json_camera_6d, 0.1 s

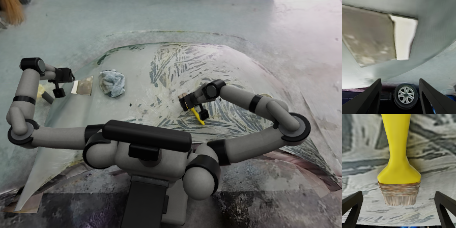R 96 -65 922, -23 9 97, -86 44 -25, 90. L -542 -187 935, 1 1 100, -100 8 1, 47. Base. Camera 1797, 3 -43 -90
{"right": {"position": [0.096, -0.065, 0.922], "rotation": [0.450, 0.893, 0.025, -0.862, 0.442, -0.248], "gripper": 0.090}, "left": {"position": [-0.542, -0.187, 0.935], "rotation": [0.077, 0.997, -0.009, -0.997, 0.077, 0.007], "gripper": 0.047}, "base": [0.000, 0.000, 0.000]}

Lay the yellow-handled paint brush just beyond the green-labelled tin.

{"right": {"position": [0.096, -0.066, 0.923], "rotation": [0.455, 0.890, 0.031, -0.860, 0.448, -0.244], "gripper": 0.090}, "left": {"position": [-0.542, -0.185, 0.941], "rotation": [0.077, 0.997, -0.009, -0.997, 0.077, 0.007], "gripper": 0.048}, "base": [0.000, 0.000, 0.000]}
